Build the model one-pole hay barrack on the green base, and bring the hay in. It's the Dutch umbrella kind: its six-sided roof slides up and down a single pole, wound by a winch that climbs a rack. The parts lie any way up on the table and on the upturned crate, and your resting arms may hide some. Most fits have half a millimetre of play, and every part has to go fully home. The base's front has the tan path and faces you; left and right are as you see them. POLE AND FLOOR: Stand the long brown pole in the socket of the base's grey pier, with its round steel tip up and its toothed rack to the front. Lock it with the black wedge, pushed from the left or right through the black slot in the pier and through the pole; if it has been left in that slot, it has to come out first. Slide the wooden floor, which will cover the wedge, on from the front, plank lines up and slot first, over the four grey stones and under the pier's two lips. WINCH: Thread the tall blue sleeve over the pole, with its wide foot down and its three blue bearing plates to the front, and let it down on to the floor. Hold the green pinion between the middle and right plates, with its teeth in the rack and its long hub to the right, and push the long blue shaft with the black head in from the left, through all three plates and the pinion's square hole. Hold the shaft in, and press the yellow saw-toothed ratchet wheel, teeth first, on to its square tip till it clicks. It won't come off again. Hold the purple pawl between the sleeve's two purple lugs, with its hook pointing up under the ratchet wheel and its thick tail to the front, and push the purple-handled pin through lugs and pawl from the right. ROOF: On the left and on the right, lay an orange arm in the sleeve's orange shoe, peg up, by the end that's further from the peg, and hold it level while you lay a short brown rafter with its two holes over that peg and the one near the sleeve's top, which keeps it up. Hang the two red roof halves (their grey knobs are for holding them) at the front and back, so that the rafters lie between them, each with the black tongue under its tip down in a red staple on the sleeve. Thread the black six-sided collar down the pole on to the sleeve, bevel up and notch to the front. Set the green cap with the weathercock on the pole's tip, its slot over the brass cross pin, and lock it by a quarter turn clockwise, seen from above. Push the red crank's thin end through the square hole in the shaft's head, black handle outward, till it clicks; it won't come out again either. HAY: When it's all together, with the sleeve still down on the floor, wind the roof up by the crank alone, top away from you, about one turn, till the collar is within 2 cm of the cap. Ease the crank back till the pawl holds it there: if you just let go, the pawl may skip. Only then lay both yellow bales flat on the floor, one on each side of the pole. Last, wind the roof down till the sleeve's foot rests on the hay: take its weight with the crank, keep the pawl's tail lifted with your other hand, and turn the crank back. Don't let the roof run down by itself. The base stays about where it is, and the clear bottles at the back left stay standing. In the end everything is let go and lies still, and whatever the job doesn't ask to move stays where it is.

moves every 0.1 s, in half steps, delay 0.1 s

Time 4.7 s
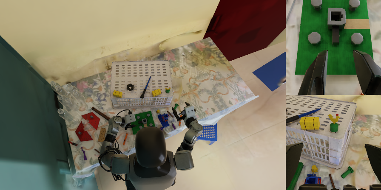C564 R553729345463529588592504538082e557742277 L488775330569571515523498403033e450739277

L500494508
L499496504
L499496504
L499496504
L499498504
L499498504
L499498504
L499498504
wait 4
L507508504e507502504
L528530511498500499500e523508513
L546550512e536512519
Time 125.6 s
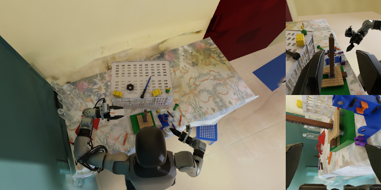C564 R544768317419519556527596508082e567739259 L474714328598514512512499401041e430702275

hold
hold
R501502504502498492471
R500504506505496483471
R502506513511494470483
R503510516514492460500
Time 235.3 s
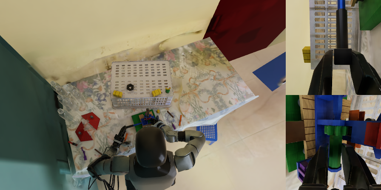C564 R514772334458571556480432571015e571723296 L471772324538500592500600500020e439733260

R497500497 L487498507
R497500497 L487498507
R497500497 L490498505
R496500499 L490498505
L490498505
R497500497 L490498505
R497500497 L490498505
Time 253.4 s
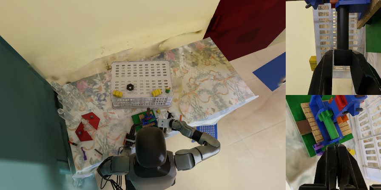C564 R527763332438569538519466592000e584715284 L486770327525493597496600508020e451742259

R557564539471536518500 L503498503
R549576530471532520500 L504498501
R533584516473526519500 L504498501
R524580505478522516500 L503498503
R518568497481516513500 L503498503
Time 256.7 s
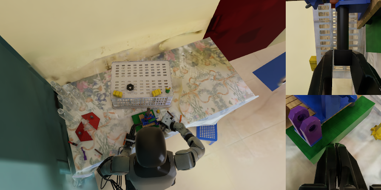C564 R526787335426557537545501589000e572732283 L486770327525493597496600508020e451742259

R504502499 L504498501
R504502499 L503498503
R506502500 L506498502
R506502500 L504498501
R504502499 L503498503
R504502499 L505498504
R497502495497498501500 L503498503
R488502490497496503500 L504498501
R482502484496494505500 L506498502
R474498482498492506500 L503498503
R467498477498490508500 L503498503
R462496476497488510500 L506498502
R460496473495490509500 L504498501
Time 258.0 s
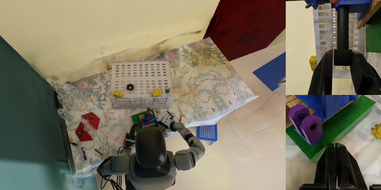C564 R526787335426557537546502589000e572732283 L486770327525493597496600508020e451742259

R456496472495492509500 L504498501
R453494471497494510500 L501498503501504498490
R449494468497494510500 L497498503
R444492464496492511500 L495498503501506498490
R440492463496490511500 L489500501501506498490
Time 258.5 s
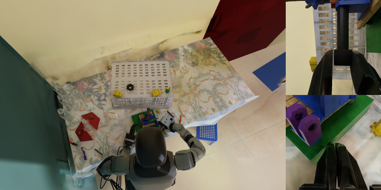C564 R526788335430558542551500586000e573732282 L486770327527493596496600508020e450742260

R437490460496490513500 L489498501501506498490
R433490458496488513500 L487498500501504498490
R430488455495486515500 L484498499501502498490
R428488455495486515500 L483498501501502498490
R431486458495484515500 L480498502501502498490
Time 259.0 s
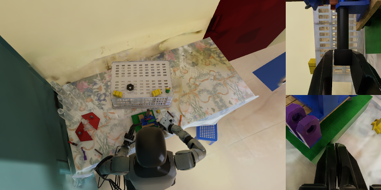C564 R525789334434560546556499583000e573732280 L485770327532494594497600507020e448740260

R435486461495482517500 L480498502503502499490
R438484464497482518500 L484498503
R441484467497482518500 L487498502
R446484471497484516500 L489498503
R453484475498484514500 L489498503
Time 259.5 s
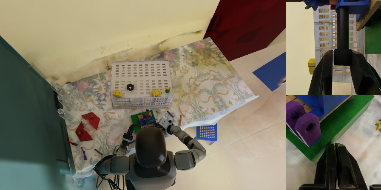C564 R524789333434560545556499583000e574732280 L484771327535494594498600508020e447740261

R457484476498484514500 L489498503
R460486479498484514500 L489498503
R464486481498484512500 L489496503
R467486484498486512500 L489496503
R469486486498488512500 L491496503
R471486487501488511500 L491498503
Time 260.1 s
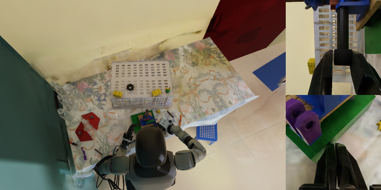C564 R524789333433560543554500584000e574732280 L484771327535494594499600507020e447740261

R474486490501490511500 L491498503
R476488490500490508500 L491498503
R480488492500490508500 L491496503
R481488492500490508500 L491496503
R485490495502492507500 L491496503
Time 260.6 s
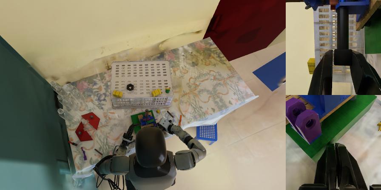C564 R524789332432560541552501585000e574732280 L484771327535493594499600507020e447740261

R488490498502494507500 L491496503
R489490501503494505500 L491496503
R493490502501496504500 L493498502
R491490501 L493498502
R489490501 L493498502
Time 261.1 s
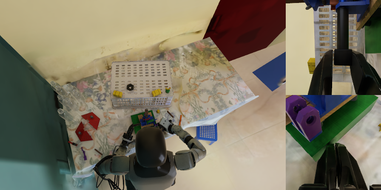C564 R524788332430559540551501586000e574732281 L484771327535493594499600508020e447740261

R489492503 L495498503
R489490503 L495498503
R491492503 L495498503
R489490501 L495498503
R489490501 L495498503
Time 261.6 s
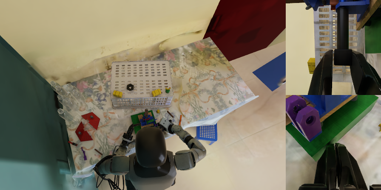C564 R524788332430559540551502586000e573732281 L484771327534493594499600507020e447739261

R489490503 L496498501
R489492501 L496498501
R489492501 L496498501
R491490503 L496498501
R489492501 L496498501
R489492501 L496498501
R491490503 L497498501
R489490501 L497498501
R489492501
R489492501
R481492494500496506500
R473492487500492508500
R464492481497490510500
R458492474496488511500
R451492468494486513500
R444492464493484517500
R444492466495486515500
R446490466495488515500
R445488468496490513500 L504500501
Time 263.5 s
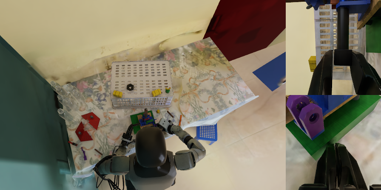C564 R523789331430559539550503586000e573732281 L482770327533493594498600509020e446739261

R443488468496490513500 L502500501499504497490
R441486467496490513500 L497502501498506499490
R439486467497490516500 L497502501498506499490
R439484467497490516500 L497502501498506499490
R441484469497490516500 L498502499
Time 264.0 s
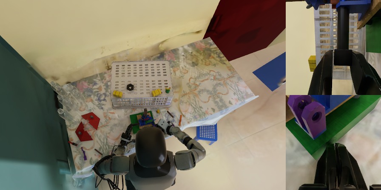C564 R522790330432560541554503584000e573733280 L481770327535493594498600508020e445739261

R439482468497490516500 L498502499501506498490
R439482468497490516500 L498502499
R441482469497488516500 L498502499500506500490
R444482472499486516500 L497502501498506499490
R446482473499486516500
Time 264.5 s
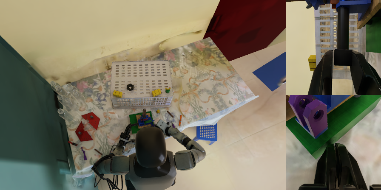C564 R520790329433561542555503583000e573733279 L479770327537493593498600509020e445738261

R449482474499486516500
R456482480500488515500 L504502499
R464484482500488513500 L504502499
R469484486501490511500 L504502499
R473484487501490511500 L504502499
R478484491501490509500 L504502499
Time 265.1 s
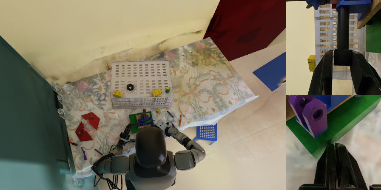C564 R520790329432560542555503584000e573733279 L479770328537493592498600508020e444737262

R481486494501492509500
R485488495500494506500
R486490498502494507500
R490490499501496504500
R491490501503496505500
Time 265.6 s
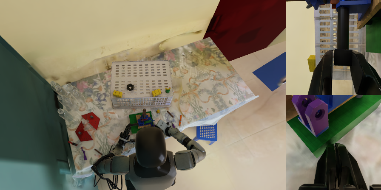C564 R520789328431560541553504585000e573733279 L479770328538493592498600508020e444737262

R491490501
R495490503501498503500
R496492505
R500492506
R503494509504500501500
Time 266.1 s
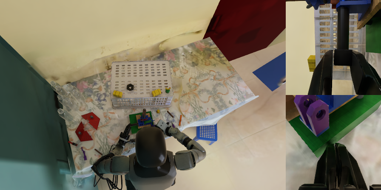C564 R520789328430560539552504585000e573733279 L479770328538493592498600508020e444737262

R505494510
R509494511504502499500
R513496512
R515498513503504497500
R513498512503504497500
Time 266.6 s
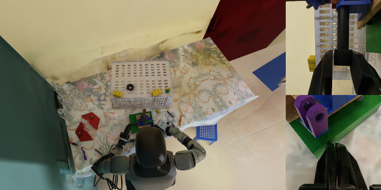C564 R520788329429559540552504586000e573733279 L479770328538493592498600508020e444737262

R514500510501504496500
R512500510
R512500510
R510498509
R510500509
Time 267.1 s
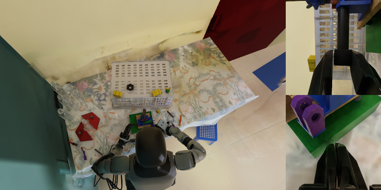C564 R520788329430559540552504585000e573733279 L479770328538493592498600508020e444737262

R510498507
R510498507
R510498507
R510500507
R510500507
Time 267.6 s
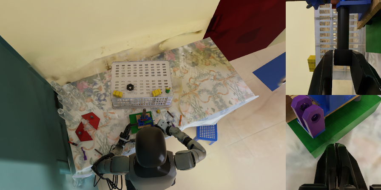C564 R520788329430559540552504586000e574732279 L479770328538493592498600508020e444737262

R510500507
R510500507
R510500507
R524494503
R536486499
R540476493506494495500
R533468494510486495500
R522468496514476490500
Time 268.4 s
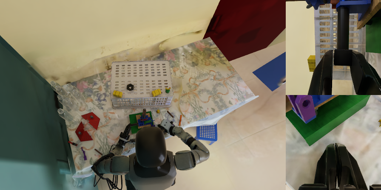C564 R528785329431560540550500586000e578729278 L479770328538493592498600508020e444737262

R513472498517472486500
R507476498520468481500
R505480497521464479500
R505484497520464477538
R507486498520464477538
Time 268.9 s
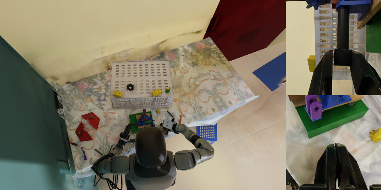C564 R530779329430564532528484595010e581723280 L479770328538493592498600508020e444737262

R509490499520464475527
R508492500521466473508
R510496503521466473500
R511498504520468470500
R513500506520468470500
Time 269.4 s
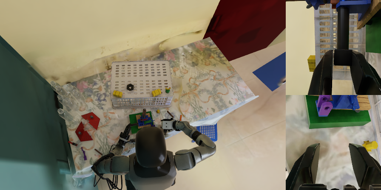C564 R531777329435572524499467594037e582719284 L479770328538493592498600508020e444737262

R514502509522470469500
R513504512522470469500
R515504513522470469500
R516506515523472467500
R516508515523472467500
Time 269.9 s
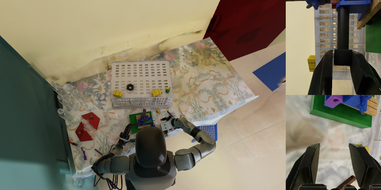C564 R532777331446581522469456585037e582717288 L479770328538493592498600508020e444737262

R517508520523474465500
R516508524525474466500
R511508524525474468500
R511508524525474468500
R511508524525474468500
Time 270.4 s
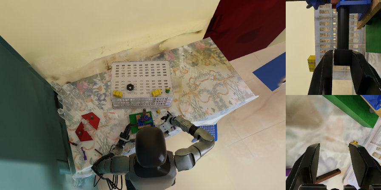C564 R534779335460588527443454568037e580716292 L479770328538493592498600508020e444737262

R513506527525476466500
R510504528527474467500
R508504530527476467500
R506504529527474467500
R503502530527476468500
